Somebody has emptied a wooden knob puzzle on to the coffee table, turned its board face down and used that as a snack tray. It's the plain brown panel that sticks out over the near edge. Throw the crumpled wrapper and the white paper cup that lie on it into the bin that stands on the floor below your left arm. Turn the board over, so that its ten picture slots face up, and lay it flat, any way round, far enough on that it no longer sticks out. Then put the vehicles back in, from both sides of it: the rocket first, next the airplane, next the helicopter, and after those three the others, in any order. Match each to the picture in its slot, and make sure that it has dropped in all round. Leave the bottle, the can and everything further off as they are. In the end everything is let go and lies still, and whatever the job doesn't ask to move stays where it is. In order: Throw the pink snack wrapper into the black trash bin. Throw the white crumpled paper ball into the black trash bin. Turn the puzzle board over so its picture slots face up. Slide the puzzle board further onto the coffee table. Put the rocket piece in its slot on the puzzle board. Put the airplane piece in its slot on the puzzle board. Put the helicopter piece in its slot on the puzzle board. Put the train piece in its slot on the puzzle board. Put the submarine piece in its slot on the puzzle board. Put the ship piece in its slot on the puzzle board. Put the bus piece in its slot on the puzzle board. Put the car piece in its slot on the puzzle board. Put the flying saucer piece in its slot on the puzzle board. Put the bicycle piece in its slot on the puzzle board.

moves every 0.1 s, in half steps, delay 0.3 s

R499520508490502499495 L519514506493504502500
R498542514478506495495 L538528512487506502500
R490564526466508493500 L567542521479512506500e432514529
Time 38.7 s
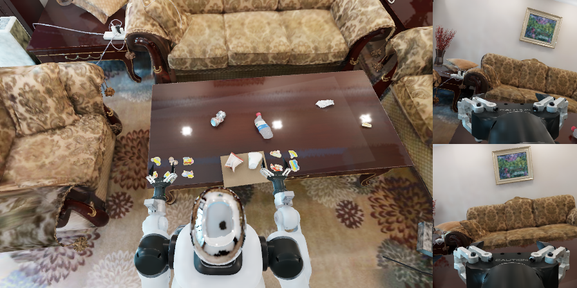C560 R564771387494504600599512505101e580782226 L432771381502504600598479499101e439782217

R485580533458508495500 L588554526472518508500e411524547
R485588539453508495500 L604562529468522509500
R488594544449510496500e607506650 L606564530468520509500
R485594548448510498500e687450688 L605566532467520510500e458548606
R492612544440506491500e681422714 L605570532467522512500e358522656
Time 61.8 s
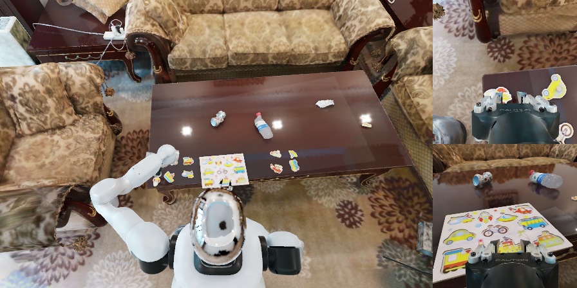C560 R510852388518548586598498480042e577796282 L404847392462592503502498600030e383745325

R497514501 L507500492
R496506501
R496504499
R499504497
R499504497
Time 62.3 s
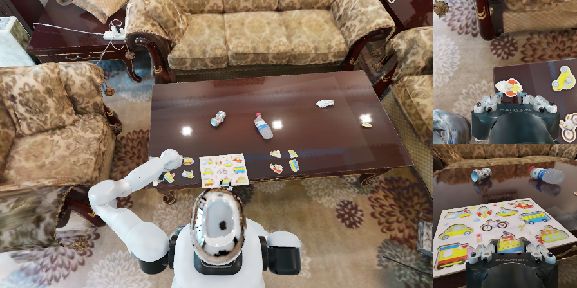C560 R510856389518548586598498480042e575796282 L408847388462592503503498600030e382746323

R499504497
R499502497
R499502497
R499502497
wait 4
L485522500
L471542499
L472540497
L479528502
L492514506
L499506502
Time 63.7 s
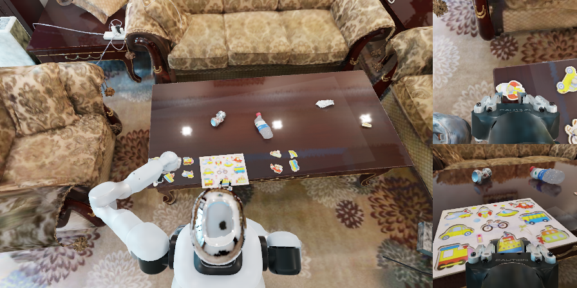C560 R510856389518548586598499480042e575796282 L404853387462592502503499600030e382747322

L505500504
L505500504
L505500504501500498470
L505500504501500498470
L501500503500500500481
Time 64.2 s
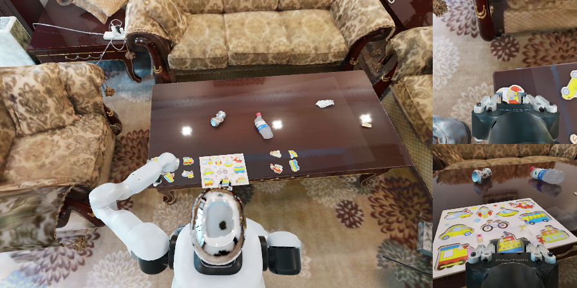C560 R510856389518548586598499480043e575796282 L402855387461592502503499600030e382749321

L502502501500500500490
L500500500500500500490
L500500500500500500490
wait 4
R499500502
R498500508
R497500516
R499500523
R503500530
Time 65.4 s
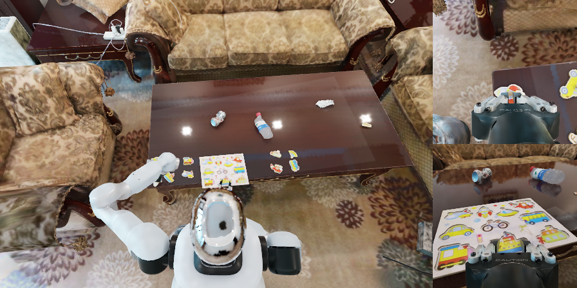C560 R510856389518548586598499480043e575796283 L402855387462592503503499600011e382749321

R504500535
R505500535
R505500535
R505500535
R505500535
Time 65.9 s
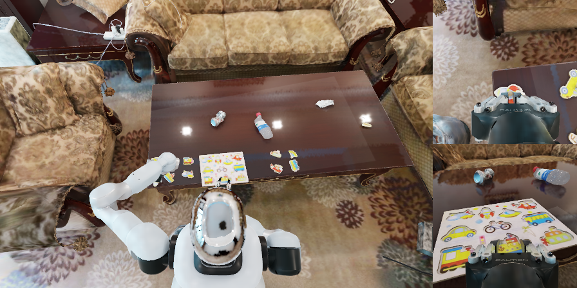C560 R508856395517548586598499481043e573796286 L402855387462592503503499600011e382749321

R507500532
R506500527
R507500517e502494521
R508500509e505494516
R509500505
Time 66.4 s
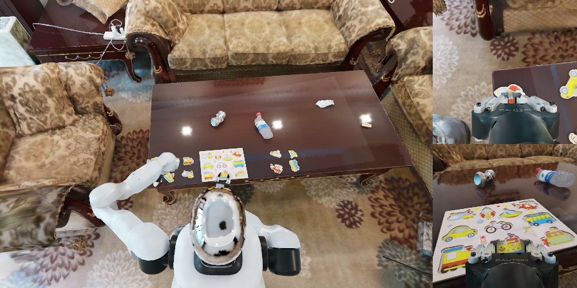C560 R507856402517548586598499481043e571796290 L402855387462592503503499600011e382749321

R509500505
R509500505
R509500505
R508500502
R508500502
R511486504500500500487 L509488505500508500490
R516470503498500499487 L517474507500514500490
R540450507494494500490 L534460519502530501490
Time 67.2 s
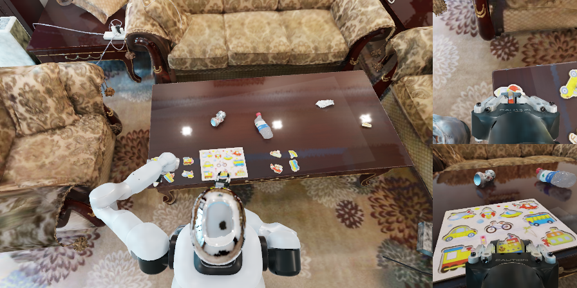C560 R507856403517548586598499481043e573795292 L402855387462592502503499600011e382748322

R557434512491486503500 L546454525502544501490
R599444517487478502500 L568468530500556500490
R618460517482472503500 L574482536500562500490
R639470517481470500500 L579496536500566500490
R637470519480470498500 L579498536500566500490
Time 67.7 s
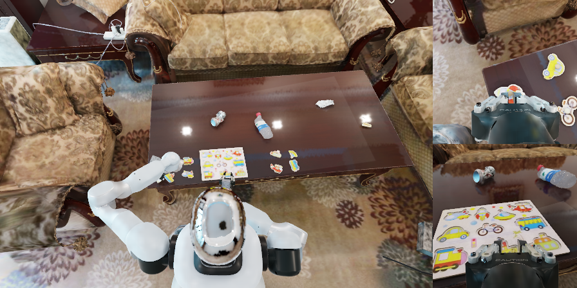C560 R517850401507558581600499493030e588788291 L412847393464592514534498594011e381745323

R639472517479470493500e605396494 L579500536500566500490
R636472521481470494500e587394498 L580498538500566500490
R641478520482472492500 L576498537500564500490
R645482519481470488500 L576498537500564500490
R642486516479470487500 L574500536502564501490
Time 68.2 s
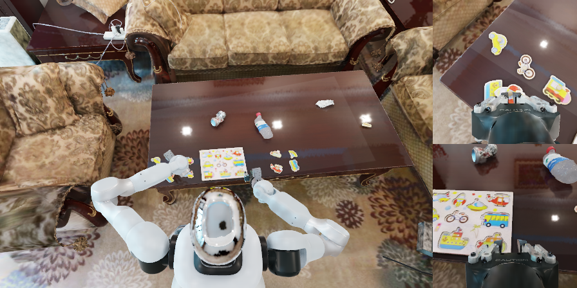C560 R548848401484576563597501523030e617765290 L434847403479593532582499557011e384743328

R643486519479472487500 L574500538502564501490
R628488520483476486500e516438537 L572500538500564500490
R612494519487480487500e509450538 L569498539500562500490e522496522
R579498515493484489500 L567500538499562502490e527494528
R558496516496492492500 L571500540500562500490
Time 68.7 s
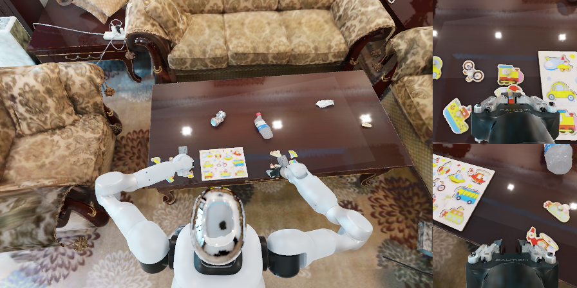C560 R580847401476588540587500550030e627747294 L456847412503592538600498498011e388740334

R526494510 L570498543502562501490
R506492513 L564502542501562503490
R497492510e503482511 L567502540501564503490e573452561
R497492510e502478513 L566502544501562503490e589446564
R505490510 L559504546503562505490
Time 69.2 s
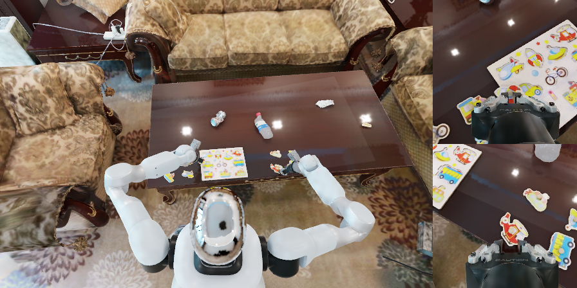C560 R592848402478592533583499556030e628741299 L477847420525592530581497442011e400736343

R505488510 L559508546503562503490
R501494504 L547514542501552503490
L533520540503540503490
Re503480511 L517520531503524503490
Re503480511 L508516521501512503490
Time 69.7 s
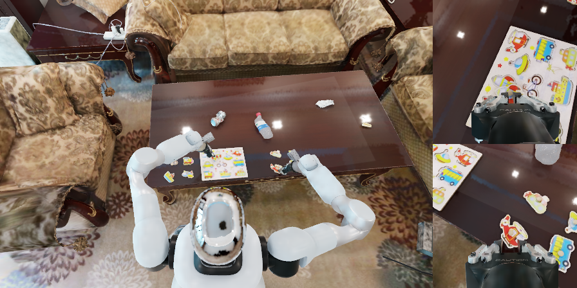C560 R592847403478591534582499557030e628738301 L498848429538592510532497405011e423730355

R504498501 L500506515
L498502508
L497500503
hold
hold
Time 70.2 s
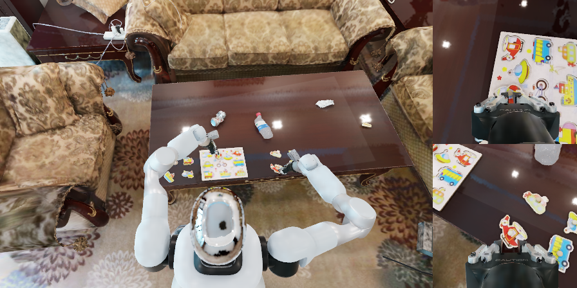C560 R592847403478591534582499557030e628737301 L500851432538592507524498403011e435734357

hold
hold
L495508496
L492518493
L491518495
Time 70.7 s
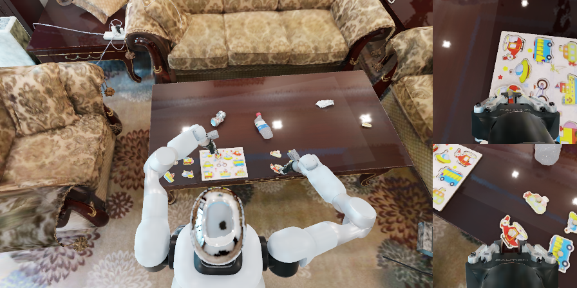C560 R592847403478591534582499557030e628736301 L500851432537592507523498403011e435734357

L494512500
L495506503
L496506499
L496508499
L497508501
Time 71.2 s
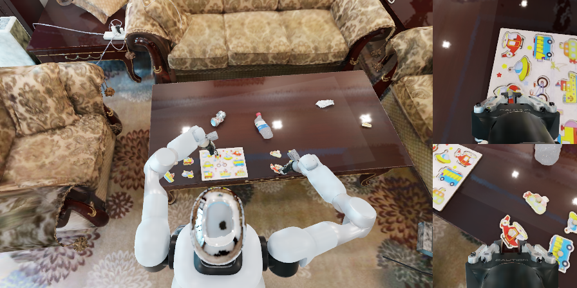C560 R592847403478591534582499557030e628736302 L499853431538592507523498403011e435736357

L499508502e499518496
L501504503e499516496
L500504500
L494504498
L494504498
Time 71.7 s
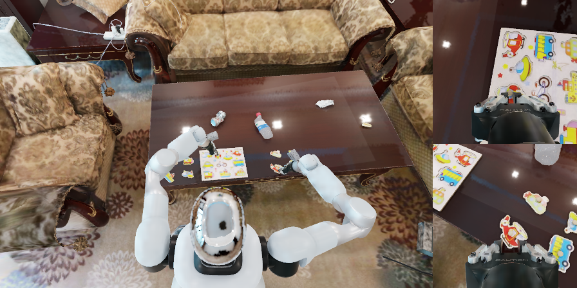C560 R592847403478591534582499557030e628736302 L500854432538592508523498403011e435737357

L494504498
L496504499
L496504499
L496504499
L496504499
L496504499499498502514
L496504499499498502514
L496504499500500500511
hold
L498482499500500500507
L494466498500500500507
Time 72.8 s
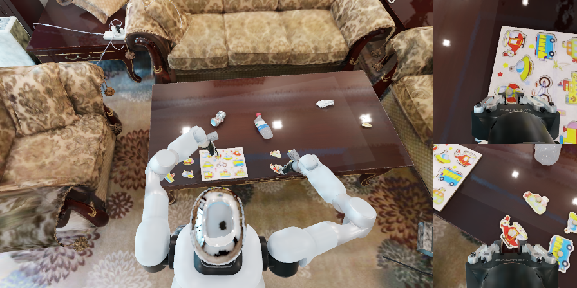C560 R592847403478591534582499557030e628736302 L499855432538592507524498403023e433736356

L473450485501502498505
L453446468
L423466446
L410486427500506500500e379474459
L397502416498506499500e380486449
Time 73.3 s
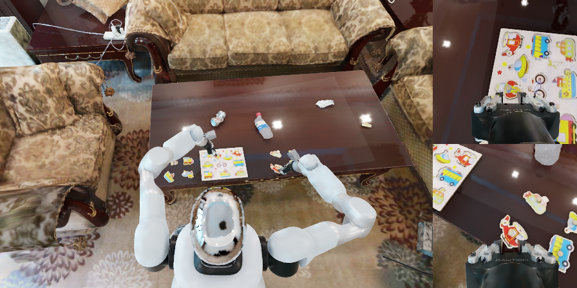C560 R592847403478591534582499557030e628736302 L490846428537592508524499403029e421730354

L403496423499504497500
L402494426501506498500
L400496426
L410502433498504499500
L425504445e438500444
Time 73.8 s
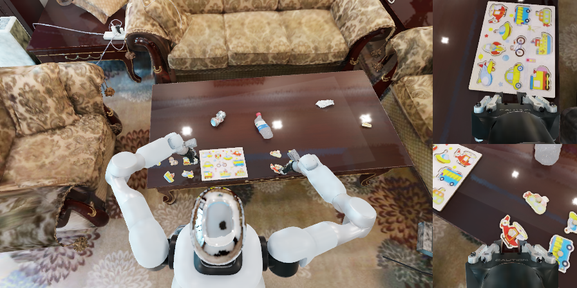C560 R592847403478591534582499557030e628736302 L462845410537593506520499402029e395724343

L451506461e457508457
L468508475
L491502489
hold
hold
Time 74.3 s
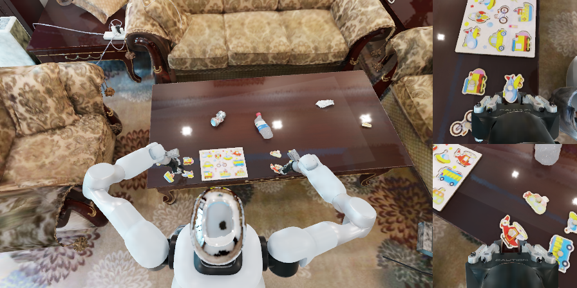C560 R592847403478591534582499557030e628736302 L447847399537593505518498402029e383722333

L504498501
L503498503
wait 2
L515520505
L529540509
L530540505
L518530508
L506516506
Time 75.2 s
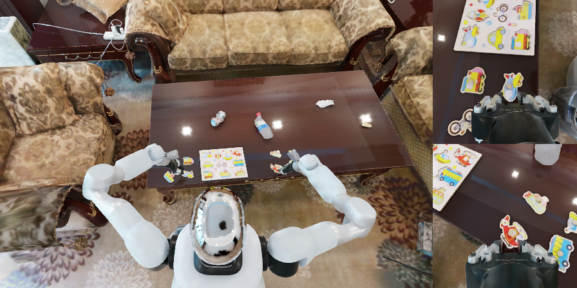C560 R592847403478591534582499557030e628736302 L449851399537593505518498402029e383724333

L501506503
L499500504
hold
L502500501501502498470
L502500501501502498470
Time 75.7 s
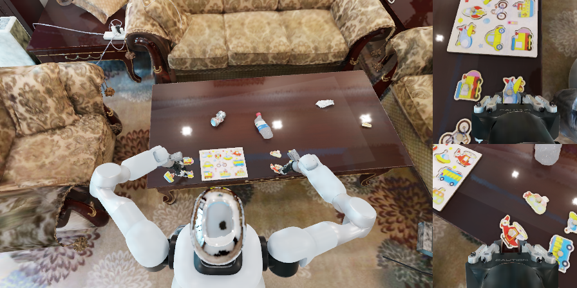C560 R592847403478591534582499557030e628736302 L451855400537593505518498402029e386727336

L500502500500500500481
L500500500500500500490
L500500500500500500490
L500500500500500500490
hold
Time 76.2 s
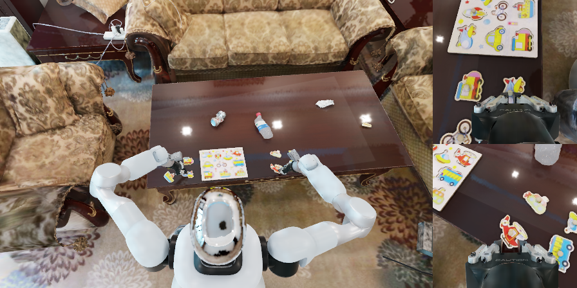C560 R592847403478591534582499557030e627737303 L452855400538592505518498402011e387727336

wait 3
R494520513 L503486503
R486540525 L506470506
R481544521 L526456529500492500490
R487536513 L541452549500488500490
R496520505 L570468575503486499490
R496512499e496490513 L581486593503480499490
R496506499e498486512 L585500596500478500490
L581500600500478500490
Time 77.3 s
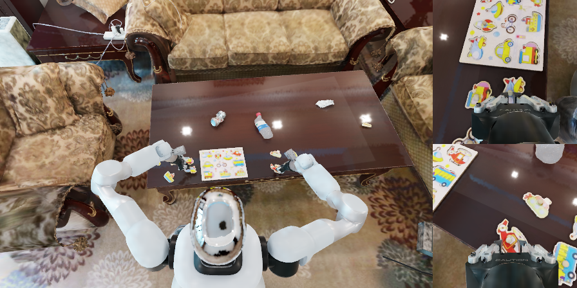C560 R590854407478591535583499556030e624740307 L460847410537592508526498403011e392726340

R497500501500498500470 L563508585502482501490
R496500501500498500470 L548514568502486501490
R496500501500498500481 L521522540500490500490
R496500499500498500490 L509520524
R498500499500500500490e499488508 L499512510
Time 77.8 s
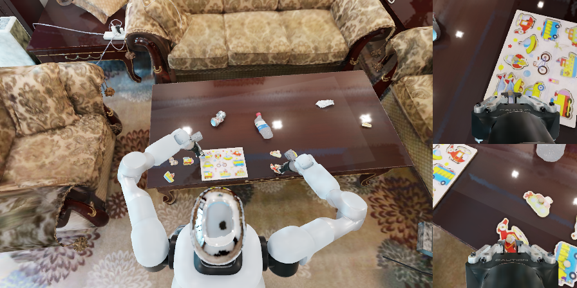C560 R590855407478591534582499557011e624739308 L479849430535593514541498409011e410733350

R498500499500500500490e499488508 L501502504
hold
hold
hold
hold
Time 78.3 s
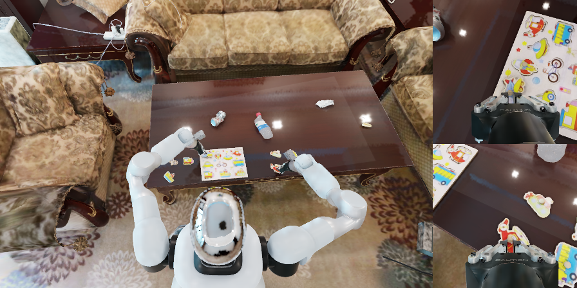C560 R590855407478591534582498557011e624738309 L480851433535592515543498410011e416736352

hold
hold
L497506497
L494514494
L492516493
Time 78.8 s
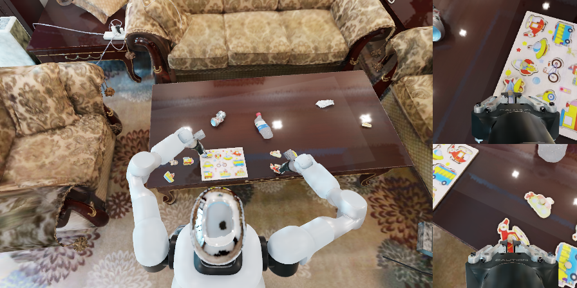C560 R589855407478591534582499557011e624738309 L481851433535592515543498410011e416736352

L493514496
L494508500
L496506501
L497506501
L499506502
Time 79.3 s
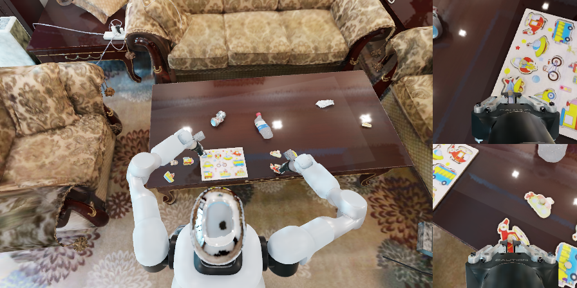C560 R589855407478591534582499557011e624738309 L480854432536592515543498410011e416737352

L500506500e511492506
L499506502e510490507
L497502503
hold
hold
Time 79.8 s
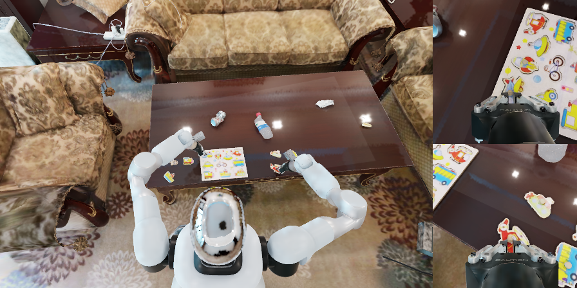C560 R589855407478591534582499557011e624738309 L480854433536592515543498410011e417737352

hold
R495486503 L498502499500498500514
R490474505 L498502499500498500514
R465458518500494500490 L499502497500500500511
R442450530500490500490
R408464546501486503490 L498488499500500500507
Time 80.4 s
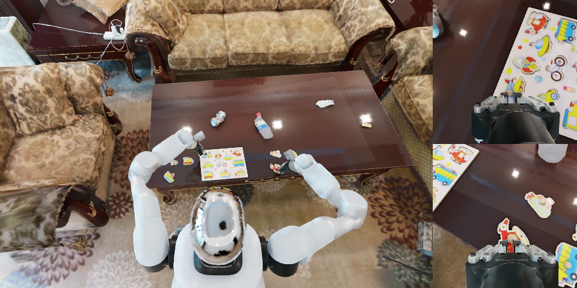C560 R589853407478591534582499557011e623737311 L480854433535592515543498410020e418736353

R387484552501482503490 L496476499500500500507
R382496553500482500490e445502579 L482456498501506503505
R387500552500482500490e439498579 L468446490499514502500
R391500553501482498490 L435462479499526504500
R390502555500482500490 L410486473498534506500
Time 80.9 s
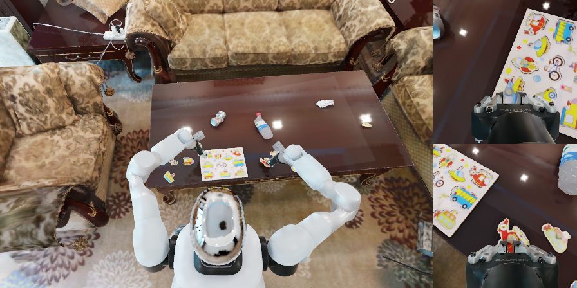C560 R564847418473591530573499568011e615737323 L478848432535593514540498408029e414732352

R389502552500482500490 L394502470497536510500
R390502555502484501490 L394502477499536508500
R408510544502488501490 L407502481500530506500
R430520534501490498490e424502547 L418506482500524506500
R462524521499494497490e445498533 L447508489501518504500
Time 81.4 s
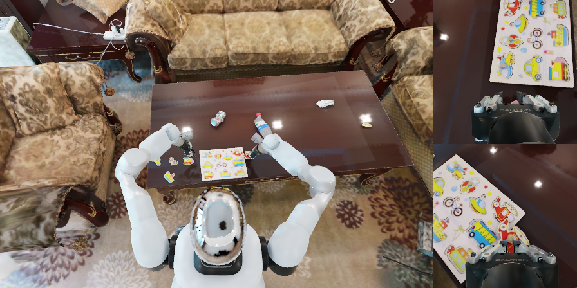C560 R539848429468591526563499578011e599739338 L458845425534594502511498401030e408726351

R481518515 L464512493501512504500
R497510510 L482510496
R497504501 L494504498
hold
hold
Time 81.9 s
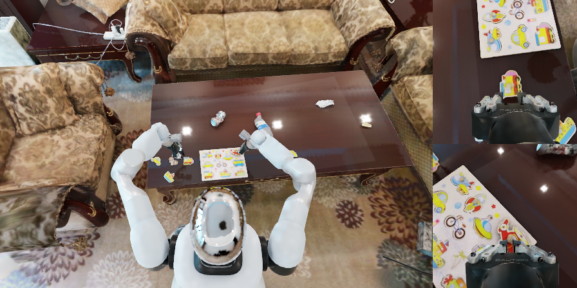C560 R529852435468591525559499581011e586740346 L445847422530595498497498400030e407726350

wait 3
R497506495500498500490 L516520501
R499512491500496500490 L531540502
R501512492 L532542500
R501510496 L518530504
R502506501e491490508 L504514508
R502504501e491488510 L501506503
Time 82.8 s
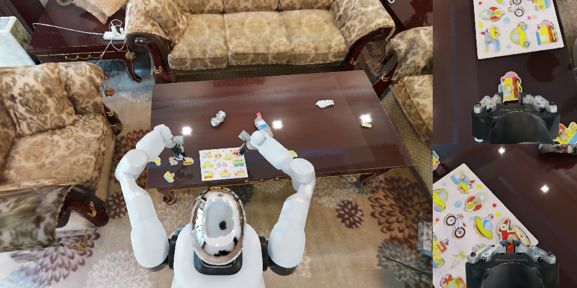C560 R529853433468591524558499582011e586741346 L450853421530595497496498400030e409729351

R503504503
R503506503
R503506503 L501500503501498498470
R503506503 L501500503501498498470
R504506501 L500500500500498500481
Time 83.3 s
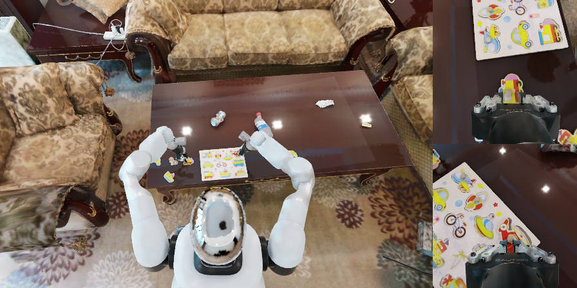C560 R528854434467591524558499582011e585740347 L450855422529596497497498400030e411732351

R504506499 L500500500500500500490
R505506497e494494504 L498500499500500500490
R505506497 L498500499500500500490
R505506497
R505506497
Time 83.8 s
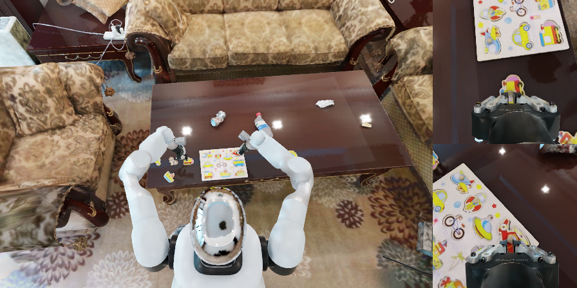C560 R528854435467591525558499582011e584739347 L450855422530595498497498400011e411732351

R505506497
R505506497
R504500499
R504494499
R506494496
R507496492
R508500496
R504502499e494490506
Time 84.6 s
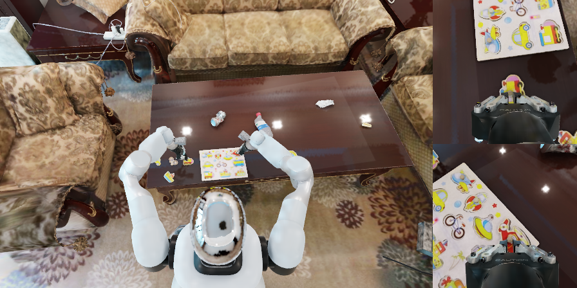C560 R528854434467591524557499582011e584738348 L450855422530595498497498400011e411732351

R501502503e491488508
R503502503
R503504503
R503506503
R503506503
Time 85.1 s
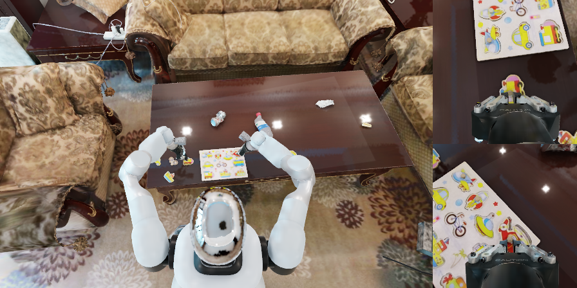C560 R528854433467591524558499582011e584737348 L450855422530595498497498400011e411732351

R501506503
R502506501e489494507
R502504501e492494506
hold
hold
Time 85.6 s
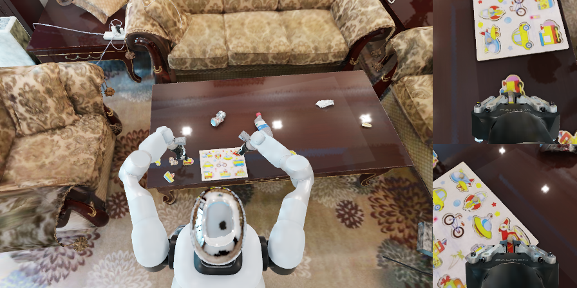C560 R528855434467591524558499582011e583737348 L450855422530595498497498400011e411731351

hold
R502500501500500500514 L503486499
R502500501500500500513 L508472496
R502500501500500500511 L529458482
L550456463
R502486501500500500508 L582474440
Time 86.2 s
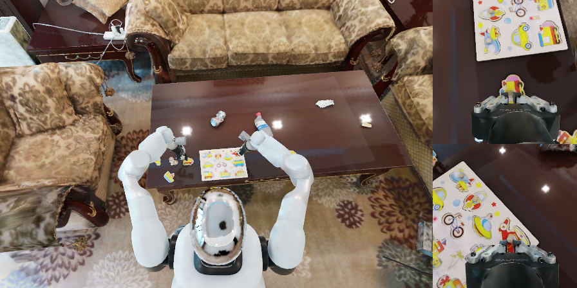C560 R529855434467591524558499582021e583736349 L451851422530595498498499400011e409728351

R504472499500502500507 L602492425498500499490
R527454500500508500505 L612502414
R546442500500512500500 L610500418e493510496
R578456500500518500500e557454480 L588508434e497522497
R598474496498524499500e556464476 L571516449
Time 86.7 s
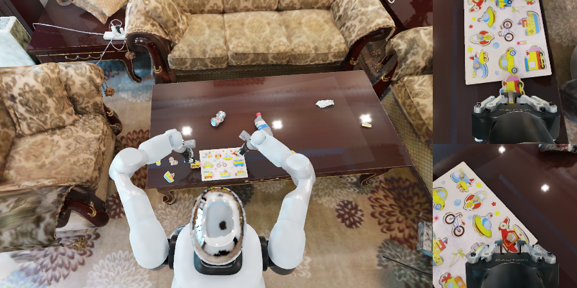C560 R533849434469592525560499580029e588732347 L471847408529596499500499400011e405723350

R619494490497526495500 L541520471
R618498492497528497500 L526518483
R612496492496528499500 L510510495
R611496494496528499500 L504502499
R614498492496528499500
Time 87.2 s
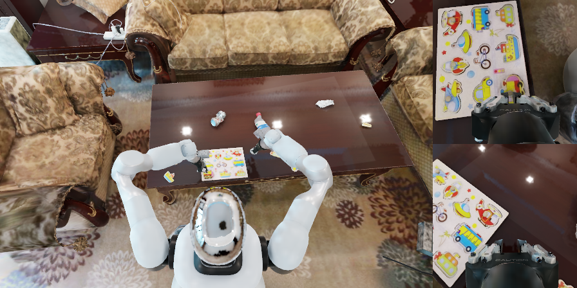C560 R559845432477593529576498564029e600726341 L483851399529596498498498400011e406725350

R615498495496530499500
R604502496498526499500
R587504496498522499500e511490491
R562508497498516499500e502488501 Le507488504
R547506503499508496500 Le507488504
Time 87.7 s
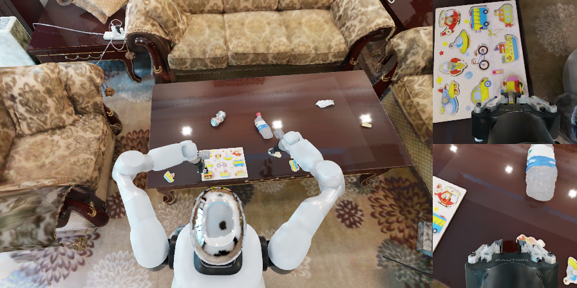C560 R586846430485594530590500544029e607726336 L483851399530596498499498400011e406726350

R518500504
hold
R496498501
R496498501
R496498501
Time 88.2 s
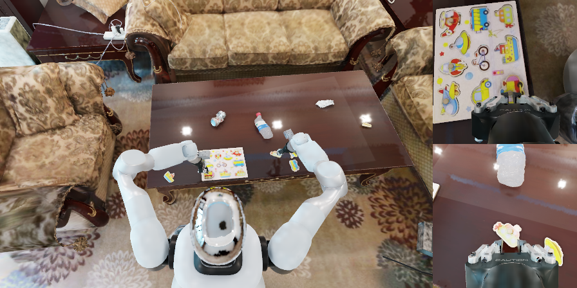C560 R594847430489595530592498539029e608725335 L484851399530596498498498400011e407725350

hold
hold
hold
hold
R495520515 L497508495
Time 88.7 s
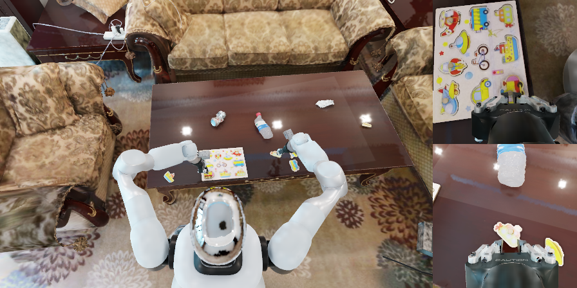C560 R594847431489595530592499539029e606727336 L484851399530595498499499400011e407725350

R491540529 L494514492
R491544527 L495516490
R498534518 L496512494
R505518510 L498508499
R503510503 L497504501
R504504501 L499504502
Re493488508 L500506500
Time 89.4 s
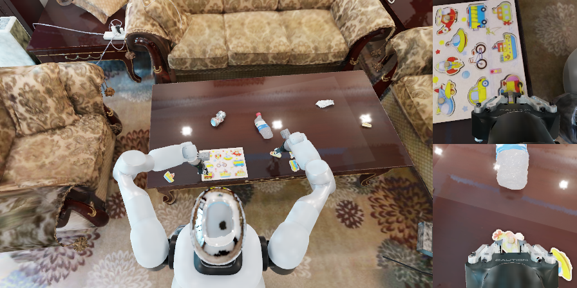C560 R592855435488595530592499539029e600731340 L483854398530595498499498400011e407726350

R500500500502500501471e493484510 L499506502
R503500499501498498471 L501504503
R503502499500498500481
R500500500499502502490
R502500501500502500490
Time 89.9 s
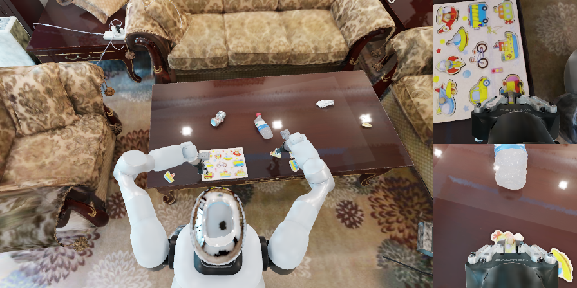C560 R592855435489594531592498539011e599731341 L483854399530595498499499400011e408726350

R500500500500500500490
hold
hold
hold
R492486498 L501502498500500500514
